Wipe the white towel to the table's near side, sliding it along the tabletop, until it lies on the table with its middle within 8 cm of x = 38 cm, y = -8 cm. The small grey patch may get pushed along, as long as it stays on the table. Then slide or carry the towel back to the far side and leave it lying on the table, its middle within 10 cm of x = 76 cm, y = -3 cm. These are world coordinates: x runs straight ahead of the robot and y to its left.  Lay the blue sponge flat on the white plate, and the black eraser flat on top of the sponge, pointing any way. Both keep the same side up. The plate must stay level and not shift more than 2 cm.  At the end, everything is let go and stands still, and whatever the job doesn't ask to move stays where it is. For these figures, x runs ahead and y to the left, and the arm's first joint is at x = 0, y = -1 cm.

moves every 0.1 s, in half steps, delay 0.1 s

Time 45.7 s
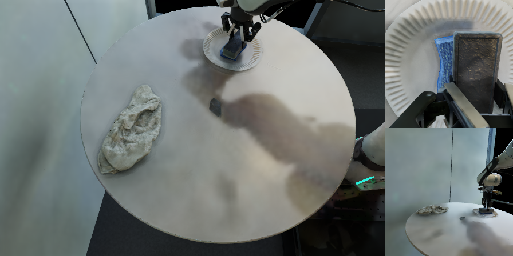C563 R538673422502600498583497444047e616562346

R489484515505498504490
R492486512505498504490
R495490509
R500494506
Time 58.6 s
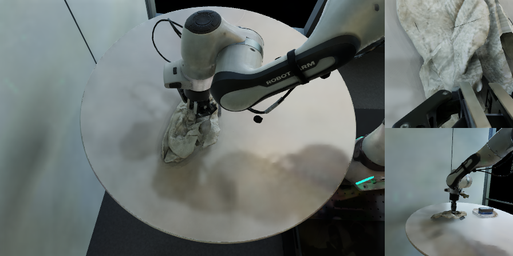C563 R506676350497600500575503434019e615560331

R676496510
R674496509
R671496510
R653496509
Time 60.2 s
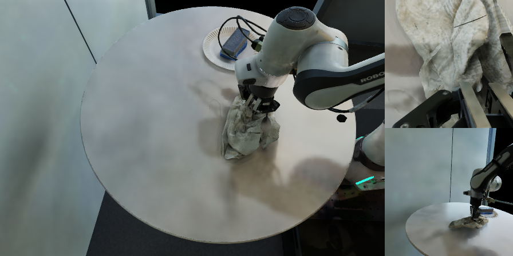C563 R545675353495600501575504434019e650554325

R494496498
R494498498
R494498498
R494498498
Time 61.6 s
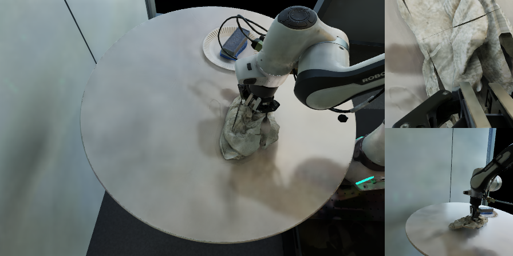C563 R544675353494600501576505435019e650554325

R475502498
R449502496
R405502494
R370504491
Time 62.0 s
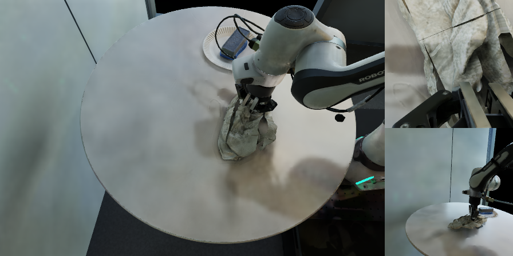C563 R539674353494600502576506436019e645554326

R344506488
R332510486497504495490
R327514483497506495490
R327514481496506494490
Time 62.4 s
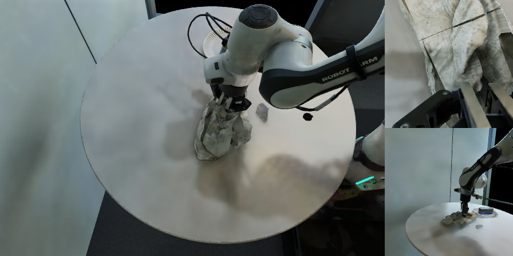C563 R517673353493600503577507437019e627556329

R327512481496506494490
R327510481496506494490
R327508481495506496490
R328510479493506496490
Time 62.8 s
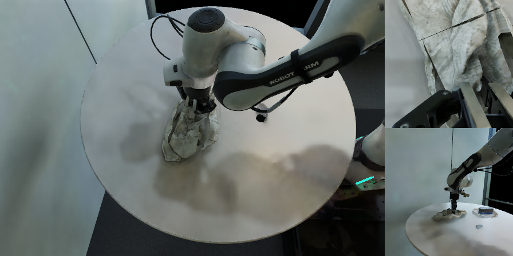C563 R493674351493600503577507437019e607564331

R330510479493506496490
R330510479493506496490
R350512482495506496490
R371512483495506496490
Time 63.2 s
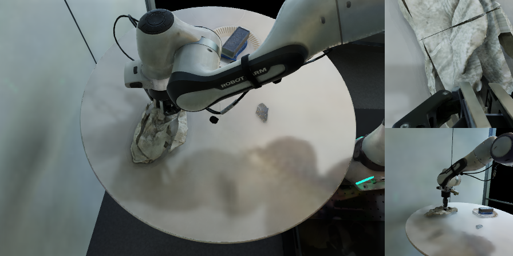C563 R470674350494600503577507437019e590575332

R414512486495506496490
R449508489495506496490
R475504492494506498490
R490500492494508498490
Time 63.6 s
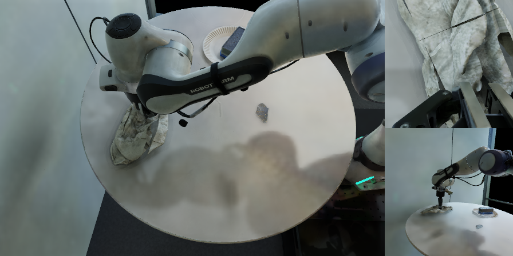C563 R459675349494600503577507437019e581584332

R498500493494508498490
R501502492495506496490
R501504492494504498490
R500504494494504498490
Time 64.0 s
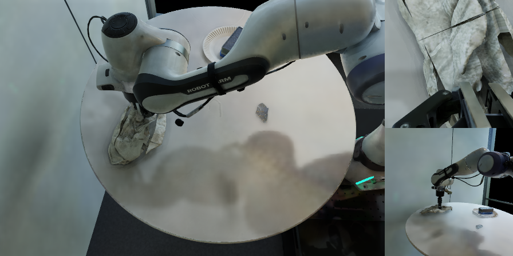C563 R459675348495600503576506435019e580586333

R501504496
hold
hold
hold
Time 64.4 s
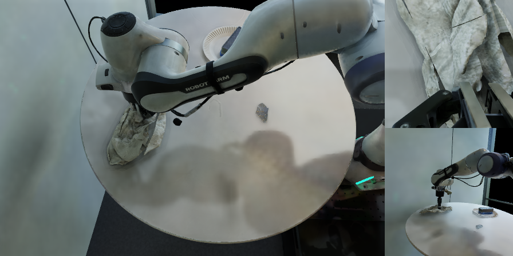C563 R459675348496600501575504434019e579586333

hold
hold
R502500501500498500540
R502500501500498500540
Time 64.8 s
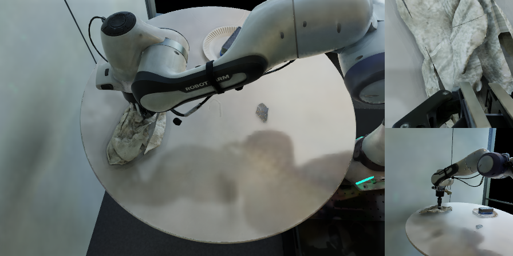C563 R459675348496600501575504434019e579586333

R502500501500498500540
R502500501500498500540
R502500501500498500540
R502500501500498500540
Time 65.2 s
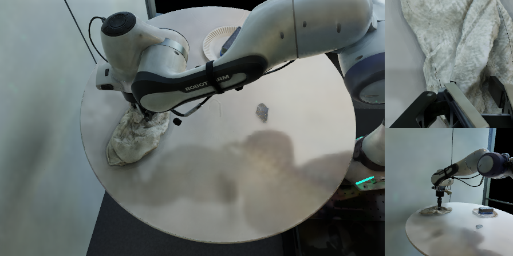C563 R459675348496600501575504434056e579586333

R502500501500500500533
R502500501500500500524
R502500501500500500515
R502500501500498500505
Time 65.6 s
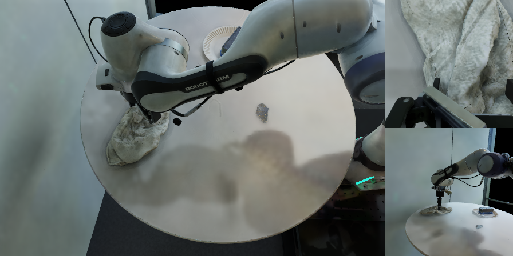C563 R459675348496600501575504434088e579586333

hold
hold
hold
hold
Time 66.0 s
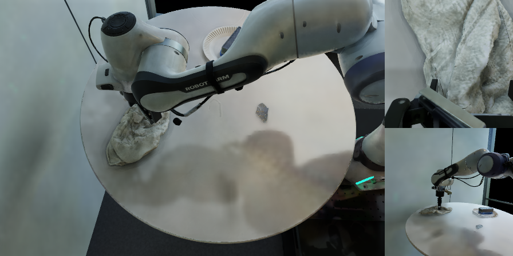C563 R459675348496600501575504434088e579586333

hold
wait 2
R500472500
R500444500
R515406499
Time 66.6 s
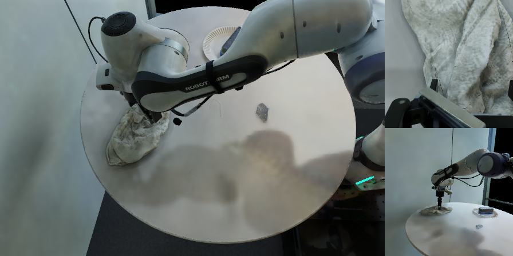C563 R459674348496600501576504435088e580585333

R530378497
R547382497
R560396497
R551438498
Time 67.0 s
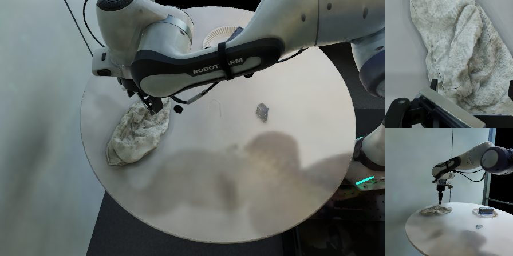C563 R463657348495600501576504435088e584580333

R539472498
R526494498
R515504499
R509504499
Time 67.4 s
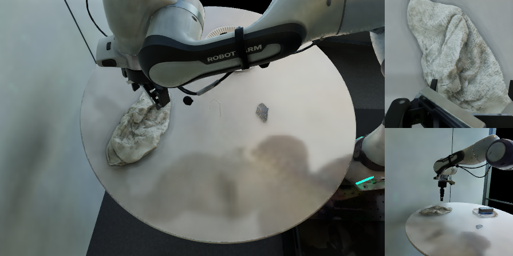C563 R467654348496600501576503435088e589576332

R506498500
R504494501
R502492501
R500494500
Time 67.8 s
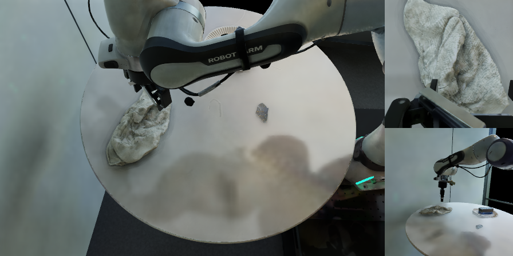C563 R468654348497600501576503435088e589575332

hold
R496502501
R496504501
R496504501
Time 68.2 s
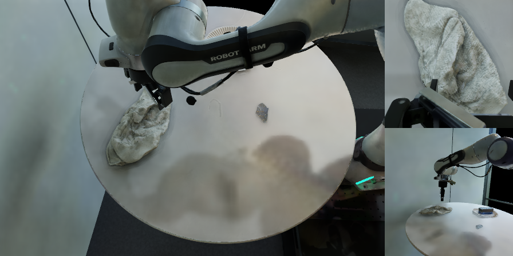C563 R468653348496600501576504435088e590575332

R496502501
hold
hold
hold
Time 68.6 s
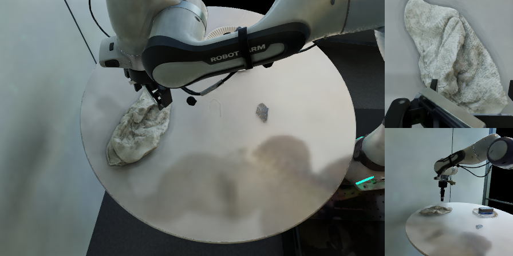C563 R468654348496600501576504435088e590575332

hold
hold
hold
hold
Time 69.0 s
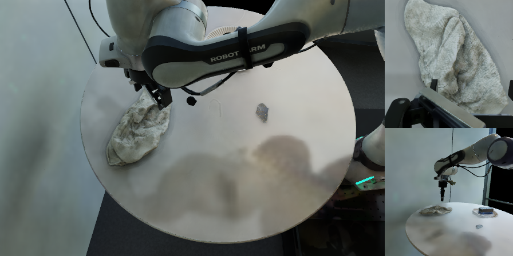C563 R468654348496600501576504435088e590575332

hold
hold
hold
hold
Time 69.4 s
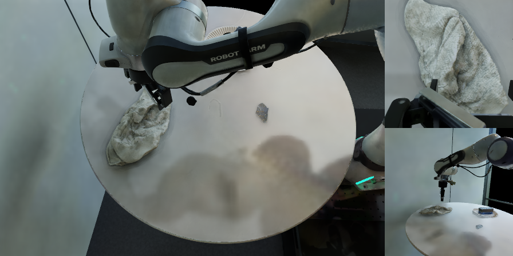C563 R468654348496600501576504435088e590575332

hold
hold
hold
hold
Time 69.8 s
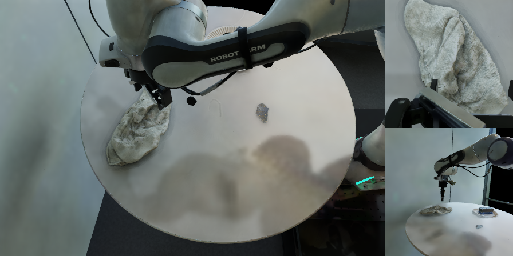C563 R468654348496600501576504435088e590575332

done
